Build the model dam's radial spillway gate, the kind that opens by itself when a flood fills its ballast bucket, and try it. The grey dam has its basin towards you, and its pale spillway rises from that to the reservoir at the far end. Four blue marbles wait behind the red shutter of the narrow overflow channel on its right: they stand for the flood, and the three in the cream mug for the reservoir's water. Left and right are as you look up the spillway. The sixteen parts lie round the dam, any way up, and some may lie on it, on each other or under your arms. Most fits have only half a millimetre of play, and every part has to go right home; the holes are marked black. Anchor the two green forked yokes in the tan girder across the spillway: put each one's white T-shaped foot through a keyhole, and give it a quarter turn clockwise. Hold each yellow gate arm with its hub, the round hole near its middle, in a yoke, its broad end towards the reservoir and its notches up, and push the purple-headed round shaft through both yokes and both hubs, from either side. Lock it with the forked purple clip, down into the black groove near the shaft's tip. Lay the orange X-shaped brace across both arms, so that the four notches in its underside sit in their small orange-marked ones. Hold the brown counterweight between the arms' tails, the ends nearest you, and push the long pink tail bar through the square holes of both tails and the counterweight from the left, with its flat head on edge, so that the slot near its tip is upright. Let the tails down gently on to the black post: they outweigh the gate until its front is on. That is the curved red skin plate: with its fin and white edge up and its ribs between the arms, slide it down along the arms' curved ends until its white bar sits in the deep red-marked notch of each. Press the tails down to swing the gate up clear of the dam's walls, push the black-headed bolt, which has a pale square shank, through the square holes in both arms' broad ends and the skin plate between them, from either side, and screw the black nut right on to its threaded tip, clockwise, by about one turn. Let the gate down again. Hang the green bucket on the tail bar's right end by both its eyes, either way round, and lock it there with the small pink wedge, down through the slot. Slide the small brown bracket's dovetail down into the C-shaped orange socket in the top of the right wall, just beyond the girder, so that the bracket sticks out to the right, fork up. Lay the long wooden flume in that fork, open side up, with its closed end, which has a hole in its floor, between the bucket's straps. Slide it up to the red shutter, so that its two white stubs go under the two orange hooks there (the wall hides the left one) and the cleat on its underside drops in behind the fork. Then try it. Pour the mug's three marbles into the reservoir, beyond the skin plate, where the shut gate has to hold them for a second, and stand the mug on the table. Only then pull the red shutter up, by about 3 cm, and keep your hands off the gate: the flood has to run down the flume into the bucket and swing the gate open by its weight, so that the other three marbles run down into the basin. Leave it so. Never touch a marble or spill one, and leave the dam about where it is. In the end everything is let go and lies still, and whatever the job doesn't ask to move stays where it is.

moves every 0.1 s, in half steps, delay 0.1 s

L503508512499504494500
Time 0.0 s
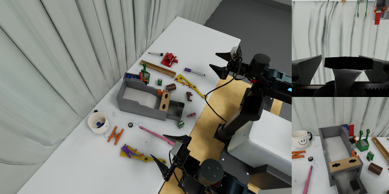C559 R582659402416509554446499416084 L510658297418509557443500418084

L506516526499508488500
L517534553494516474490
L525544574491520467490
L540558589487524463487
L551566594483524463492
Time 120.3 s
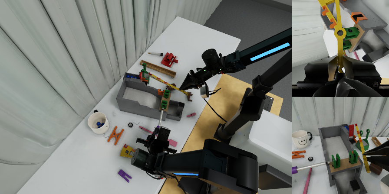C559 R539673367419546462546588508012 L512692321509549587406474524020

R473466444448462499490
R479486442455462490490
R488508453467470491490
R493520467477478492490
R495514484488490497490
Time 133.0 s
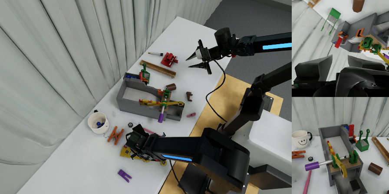C559 R553663401414551502519536409035 L501706310497593536418518446042

R574476562470574499500 L492512436454448484500
R580476559470574503500 L494506438457452490500
R583476553473576509506 L498500452467464493500
R587478548473576513506 L499498466478476496500
R586480542477570516505 L502498482490488497500
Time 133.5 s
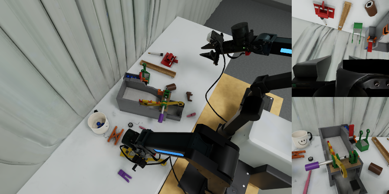C559 R571657415426555539462515409041 L499708298499600504443503418044

R583480535482566518500 L501500492494494499500
R560484525487548513500
R542488516491534511500
R521492508497518506500
R509492505500508504500
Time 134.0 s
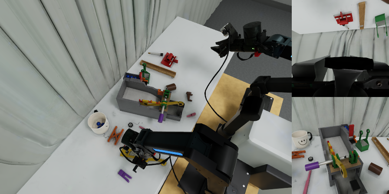C559 R585654420441555559429499430044 L499708297499600501446501416044

R503494506
R500492504
R500492504
R500492504
R500492504
R500492504
R500492504
R500492504
R500492504
R500492504
R500492504
R500492502
R500492502
R500494502
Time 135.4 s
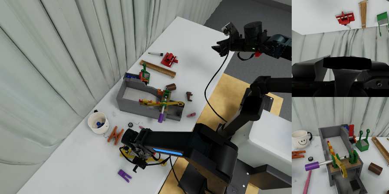C559 R586654421442554560427498431044 L499708296499600501446500416044

R498496502
R498496502
R498496502
R498496500
R500496500
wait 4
L500510500
L500518500
L500530500
L502536500
L500534500
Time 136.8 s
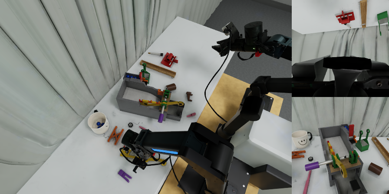C559 R586654421442554561427498431044 L499712296500600500446500416044

L498520500
L500516500
L502518498
L502520498
L502518498
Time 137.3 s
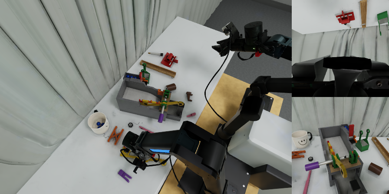C559 R586654421442554561427498431044 L499716296499600500446500416044

L502512498
L504512500
L502514500
L504510498
L504504498
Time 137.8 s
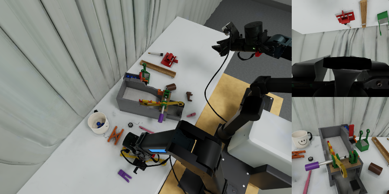C559 R586654421442554561427498431044 L499719296499600501446500416044

L504502498500500500460
L502502498500500500460
L502502498500500500470
L502502498500500500473
L502502500500500500473
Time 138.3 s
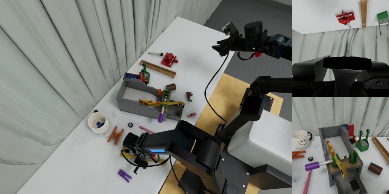C559 R586654421442554561427498431044 L499719296499600501446500416028

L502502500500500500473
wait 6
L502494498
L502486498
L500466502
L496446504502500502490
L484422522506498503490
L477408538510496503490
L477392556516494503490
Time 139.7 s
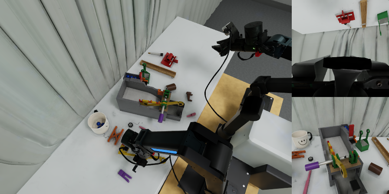C559 R586654421442554561427498431044 L497709298497600502447500415022

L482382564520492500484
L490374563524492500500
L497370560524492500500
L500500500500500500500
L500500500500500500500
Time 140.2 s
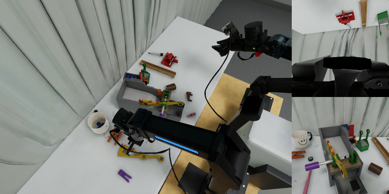C559 R586654421442554561427498431044 L492683312493598518451512414000

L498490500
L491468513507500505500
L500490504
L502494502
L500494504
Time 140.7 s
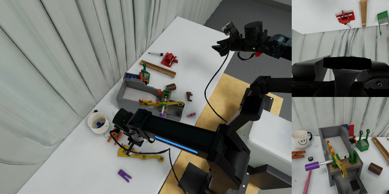C559 R586654421442554561427498431044 L491684311493598516452511413000

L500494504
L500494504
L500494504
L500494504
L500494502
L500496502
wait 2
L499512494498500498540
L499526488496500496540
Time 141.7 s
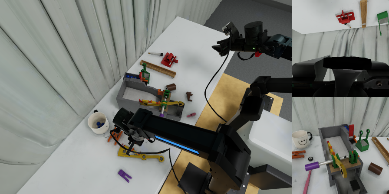C559 R586654421442554561427498431044 L492683312493598517452511413006

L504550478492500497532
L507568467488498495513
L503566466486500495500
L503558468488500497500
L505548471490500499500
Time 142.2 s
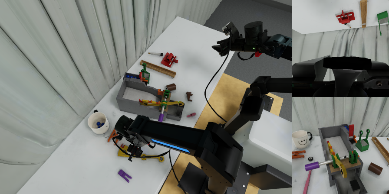C559 R586654421442554561427498431044 L494694307497599511453508412043

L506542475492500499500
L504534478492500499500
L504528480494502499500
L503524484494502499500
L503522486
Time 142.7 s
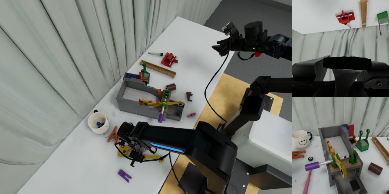C559 R586654421442554561427498431044 L495703302499600505453504412044

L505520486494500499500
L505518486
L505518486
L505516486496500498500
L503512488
